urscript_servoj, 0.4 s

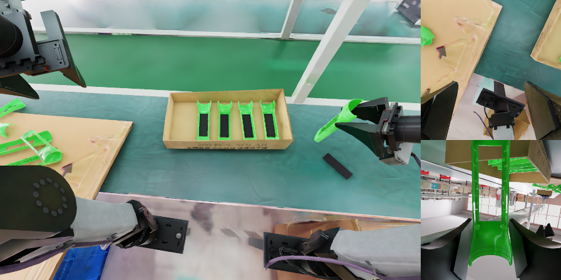R joints -37 98 76 -74 -47 73, 311 -262 192, 39 62 -68, -90 43 -11, 46. L joints 36 87 110 -87 5 9, 232 368 310, 40 19 -90, 43 -90 0, 87. Camera 23 28 549, 46 8 -88, 13 -99 -2
servoj([-0.6510, 1.7113, 1.3236, -1.2880, -0.8203, 1.2696]) # right
rq_move(120) # right
servoj([0.6296, 1.5098, 1.9113, -1.5227, 0.0799, 0.1604]) # left
rq_move(0) # left

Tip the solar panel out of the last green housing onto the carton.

servoj([-0.4759, 1.7080, 1.5258, -1.4453, -0.4876, 1.2257]) # right
rq_move(253) # right
servoj([0.6292, 1.5083, 1.9166, -1.5221, 0.0862, 0.1648]) # left
